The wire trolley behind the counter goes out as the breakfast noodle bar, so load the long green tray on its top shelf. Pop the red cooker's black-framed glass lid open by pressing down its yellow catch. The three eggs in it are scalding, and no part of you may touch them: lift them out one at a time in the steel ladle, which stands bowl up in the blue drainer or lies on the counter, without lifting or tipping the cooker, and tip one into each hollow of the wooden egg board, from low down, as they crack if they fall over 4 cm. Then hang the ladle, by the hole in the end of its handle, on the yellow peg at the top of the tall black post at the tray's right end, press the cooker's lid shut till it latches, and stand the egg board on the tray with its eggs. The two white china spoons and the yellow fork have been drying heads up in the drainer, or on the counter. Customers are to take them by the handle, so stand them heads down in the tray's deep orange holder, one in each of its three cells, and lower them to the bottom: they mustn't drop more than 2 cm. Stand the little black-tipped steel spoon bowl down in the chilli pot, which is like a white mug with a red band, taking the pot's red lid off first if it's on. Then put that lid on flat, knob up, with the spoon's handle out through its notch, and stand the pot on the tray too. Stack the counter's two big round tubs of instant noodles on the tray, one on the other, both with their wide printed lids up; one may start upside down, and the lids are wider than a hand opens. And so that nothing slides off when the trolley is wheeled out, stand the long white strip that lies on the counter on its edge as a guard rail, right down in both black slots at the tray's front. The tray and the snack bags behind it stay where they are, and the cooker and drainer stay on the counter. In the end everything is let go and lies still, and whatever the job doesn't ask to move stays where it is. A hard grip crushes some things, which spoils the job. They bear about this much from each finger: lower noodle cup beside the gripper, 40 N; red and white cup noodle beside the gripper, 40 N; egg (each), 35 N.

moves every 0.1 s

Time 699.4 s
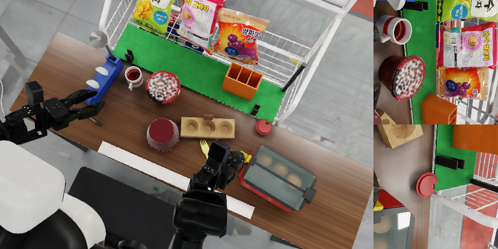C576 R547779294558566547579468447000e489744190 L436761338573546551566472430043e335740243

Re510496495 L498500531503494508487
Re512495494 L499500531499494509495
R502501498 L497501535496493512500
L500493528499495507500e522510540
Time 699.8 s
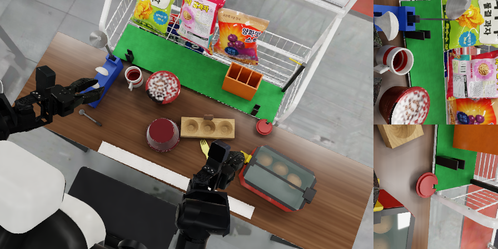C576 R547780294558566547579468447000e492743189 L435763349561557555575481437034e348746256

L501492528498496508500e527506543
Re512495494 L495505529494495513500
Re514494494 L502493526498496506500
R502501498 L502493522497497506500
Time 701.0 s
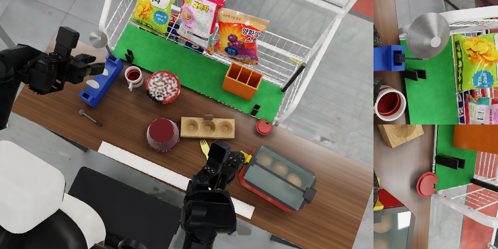C576 R547780293558566547579468447000e497741187 L432765368534580550585496448034e357739294

L500500507498499504500e490487518
Re511494496 L500500508499499504500e486485520
Re511494496 L499501506500500503500
hold
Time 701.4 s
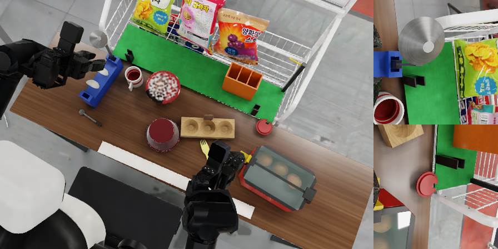C576 R548779293558566547579468447000e499739186 L432765371529582549586499449034e355736300

Le496496504
Le496496504
L502498499
L502499499
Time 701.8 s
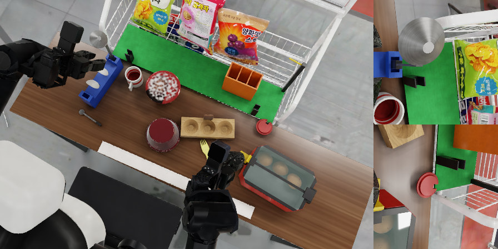C576 R547780293558566547579468447000e499739186 L432766371529582549586499449034e354735300

hold
hold
hold
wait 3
R500503500
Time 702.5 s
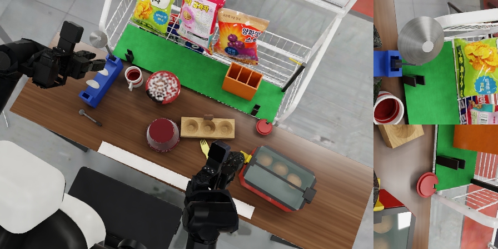C576 R547780293558566547579468447000e500739186 L432765371530582549586499449034e353735300

R500506500
R500506499
R500506499
R500506500
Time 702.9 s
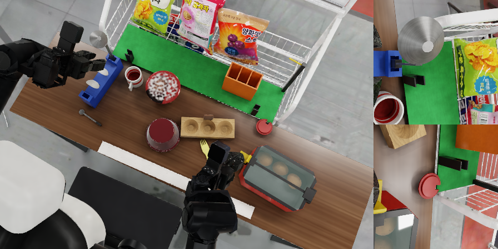C576 R547782293558566547579468447000e500739185 L432765371530582549586499449034e353735300

R500505500
R500505500500501500500
R501506499
R500506499e503498498
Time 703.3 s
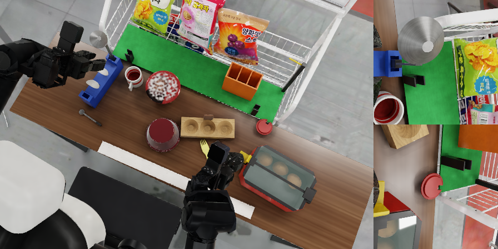C576 R547784293559566547578468446000e500738184 L432765371530582549586499449034e353735300

R499506499
R499508499
R499508498
R499505498
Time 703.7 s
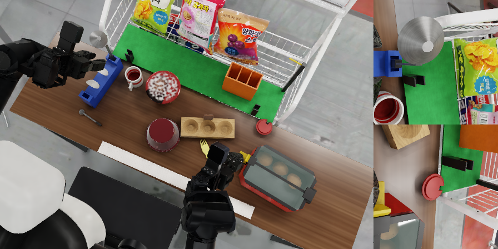C576 R547785293559566547578468446000e500738183 L432765371530582549586499449034e353735300

R499503498
R499503498
R499503498
R499503498
